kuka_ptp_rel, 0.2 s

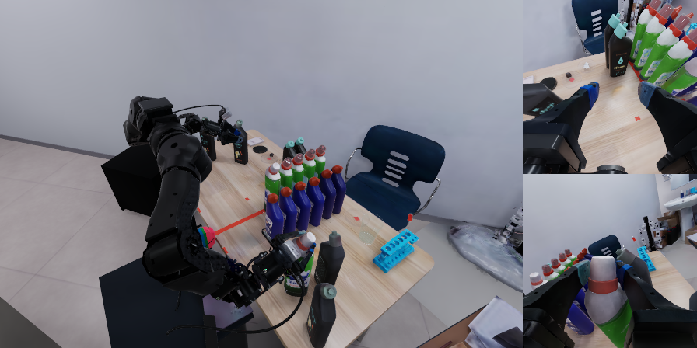R joints -69 62 13 90 70 29 64, 207 -360 267, 99 5 12, 9 -91 -40, 30. L joints 19 -51 -8 118 -51 -3 29, 327 193 263, 84 -33 -42, -36 -93 1, 51. Camera -120 -639 784, 44 66 -60, 83 -55 0

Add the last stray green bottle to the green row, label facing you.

R: PTP_REL {A1 -0.37, A2 0.26, A3 0.29, A4 0.03, A5 0.05, A6 0.12, A7 -0.04}
R: GRIP(0.0)
L: GRIP(51.7)
